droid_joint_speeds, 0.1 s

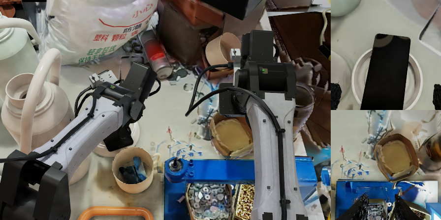R joints -4 89 100 -75 -1 -3, 351 -205 264, 44 0 -90, 0 -100 0, 29. L joints -25 103 85 -50 -35 -53, 415 103 158, 54 38 -75, 58 -82 -1, 93. Camera -95 -45 886, 57 0 -82, 0 -100 0

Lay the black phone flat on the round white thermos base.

[0.00, 0.00, 0.00, 0.00, 0.00, 0.00, 0.70, -0.01, 0.02, 0.02, -0.01, 0.00, -0.01, 0.00]
